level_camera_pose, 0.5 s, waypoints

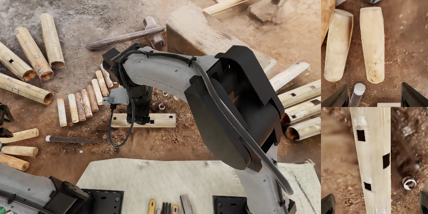R -69 535 245, 0 100 -1, 6 1 100, 84. L -516 546 190, 1 100 -2, -27 2 96, 52. Camera 646, -1 90 44, 100 2 0
R483634311500600499506501600084 L371637297501600498473502596052

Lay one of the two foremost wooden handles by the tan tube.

R481639311501600499502501600084 L369640298501600499470501595052
